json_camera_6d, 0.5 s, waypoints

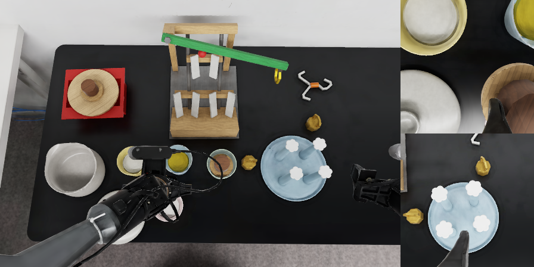R 314 71 533, 6 -29 96, 99 11 -3, 82. L -93 122 714, -1 11 99, 100 1 1, 38. Camera 859, 0 -28 -96
{"right": {"position": [0.314, 0.071, 0.533], "rotation": [0.095, -0.951, -0.294, 0.994, 0.107, -0.025], "gripper": 0.082}, "left": {"position": [-0.093, 0.122, 0.714], "rotation": [0.006, -0.994, 0.107, 1.000, 0.008, 0.013], "gripper": 0.038}}

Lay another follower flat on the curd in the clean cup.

{"right": {"position": [0.314, 0.071, 0.533], "rotation": [0.095, -0.951, -0.295, 0.994, 0.107, -0.026], "gripper": 0.083}, "left": {"position": [-0.082, 0.153, 0.712], "rotation": [0.000, -0.994, 0.108, 1.000, 0.000, 0.001], "gripper": 0.026}}
